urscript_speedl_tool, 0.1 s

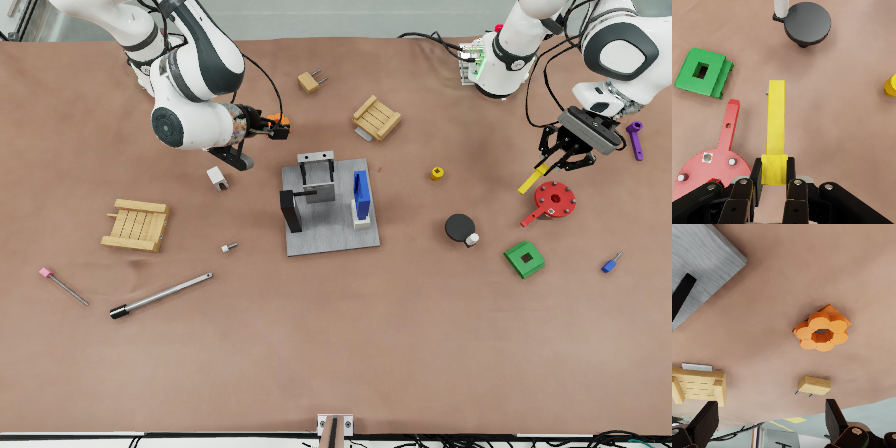R -178 781 576, 37 74 56, -84 1 54, 88. L 500 789 435, -33 90 -27, -70 -4 72, 22. Camera 932, -2 94 34, 100 2 0

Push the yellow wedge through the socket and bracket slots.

speedl(in_tool([0.041, 0.085, 0.111, -0.27, -0.01, -0.33]), a=5) # right
rq_move(0) # right
speedl(in_tool([0.107, 0.078, 0.057, -0.11, 0.00, 0.25]), a=5) # left
rq_move(255) # left
